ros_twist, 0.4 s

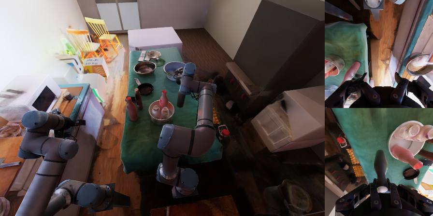R 683 -413 372, 49 -10 -87, 20 98 0, 36. L 371 368 399, 46 0 -89, -3 100 -1, 88. Camera -129 -112 1110, 62 -9 -78, -14 -99 0

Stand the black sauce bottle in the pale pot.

right_twist: {linear: {x: -0.015, y: 0.024, z: 0.041}, angular: {x: 0.00, y: 0.00, z: 0.00}}
right_gripper: {position: 0.000}
left_twist: {linear: {x: 0.000, y: 0.000, z: 0.000}, angular: {x: 0.00, y: 0.00, z: 0.00}}
left_gripper: {position: 0.088}
